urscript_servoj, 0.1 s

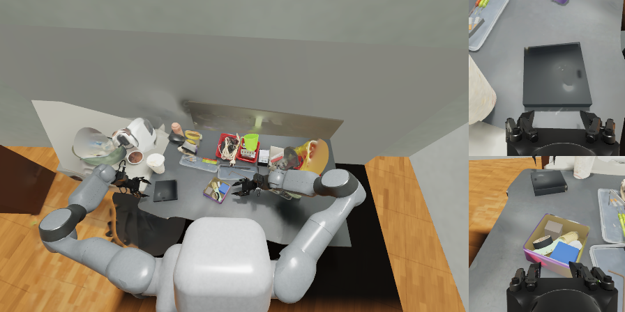R joints 41 50 -122 97 70 14 -23, 415 -53 94, 2 71 -71, 100 -4 -1, 48. L joints -11 -20 76 -64 -30 -19 60, 415 442 48, 3 -50 -87, -100 -6 0, 75. Camera 42 -46 1295, 44 -1 -90, 2 -100 2
servoj([0.7164, 0.8643, -2.1348, 1.6879, 1.2260, 0.2452, -0.3990]) # right
rq_move(118) # right
servoj([-0.1879, -0.3558, 1.3227, -1.1140, -0.5212, -0.3359, 1.0492]) # left
rq_move(40) # left

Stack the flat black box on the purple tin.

rq_move(119) # right
servoj([-0.1674, -0.3728, 1.3240, -1.0954, -0.5244, -0.3468, 1.0324]) # left
rq_move(38) # left
